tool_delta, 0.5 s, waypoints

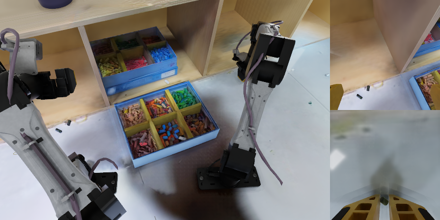R 367 696 665, 0 100 -3, 93 1 36, 8. L -296 401 381, -2 56 83, 100 -4 6, 94. Camera 710, 1 82 58, 100 -1 0

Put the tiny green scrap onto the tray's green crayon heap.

R474440410497505500492 L500500500500500500500
